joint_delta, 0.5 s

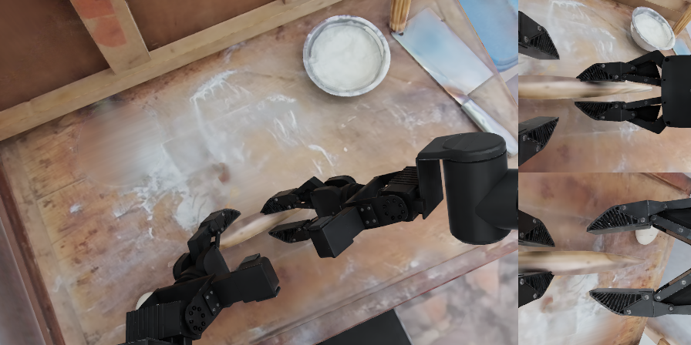R joints -26 -57 75 -104 -3 5 16, 327 -77 83, 24 66 -71, 94 4 35, 30. L joints 11 21 -37 -116 -50 25 -48, 313 -21 107, 35 -55 -76, -92 -5 -39, 70. Camera 188 5 1090, 21 -9 -97, -39 -92 0

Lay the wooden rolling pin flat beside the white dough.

R499469498444492524503470 L493510490498510510507500
